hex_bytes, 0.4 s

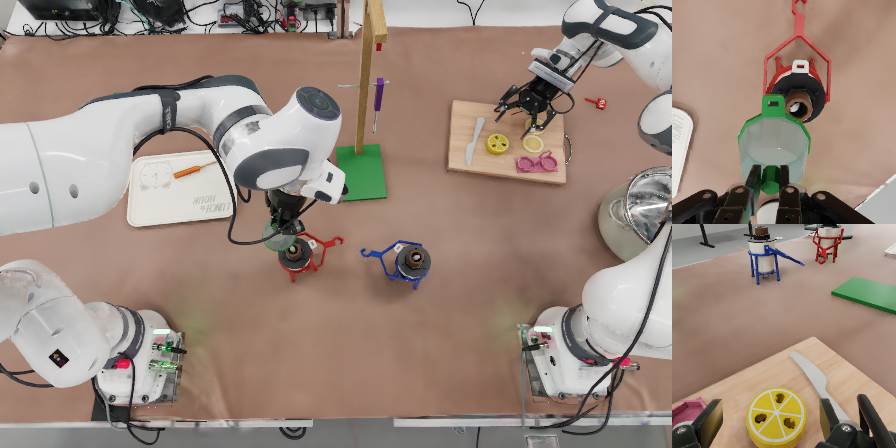R 476 964 649, -58 53 -61, -73 0 69, 78. L -134 793 298, -29 94 -16, 50 1 -86, 16. Camera 1045, -1 93 36, 100 1 0

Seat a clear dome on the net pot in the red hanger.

80080080080080080015785D8C688E82E7F1862FF4
